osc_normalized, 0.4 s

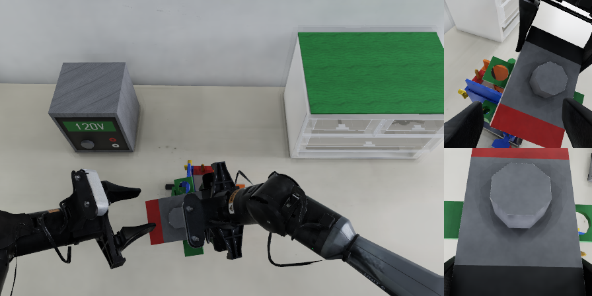R 240 30 221, 24 43 -87, 92 18 35, 84. L 225 150 270, 41 -75 -52, -88 -47 -1, 65. Camera 4 4 865, 51 0 -86, 1 -100 0

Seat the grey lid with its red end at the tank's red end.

[0.000, 0.000, 0.000, 0.000, 0.000, 0.000, 0.14, -0.038, -0.032, 0.005, 0.080, -0.106, -0.105, -0.29]
